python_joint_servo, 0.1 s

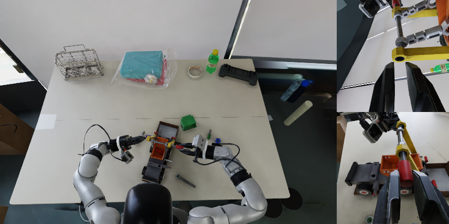R joints -34 -83 37 -8 72 4 49, 282 -104 162, 28 91 -30, 95 -31 -6, 15. L joints -75 49 -103 44 48 -27 85, 328 56 155, 13 -97 23, 46 -15 -87, 14. Camera -5 -37 995, 48 -2 -88, -3 -100 1
right.servo_j([-0.589, -1.442, 0.646, -0.148, 1.252, 0.071, 0.850])
right.gripper.move(0.015)
left.servo_j([-1.312, 0.857, -1.805, 0.771, 0.836, -0.475, 1.492])
left.gripper.move(0.014)

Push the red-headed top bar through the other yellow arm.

right.servo_j([-0.480, -1.436, 0.631, -0.167, 1.271, -0.047, 0.798])
right.gripper.move(0.000)
left.servo_j([-1.310, 0.856, -1.797, 0.744, 0.831, -0.458, 1.470])
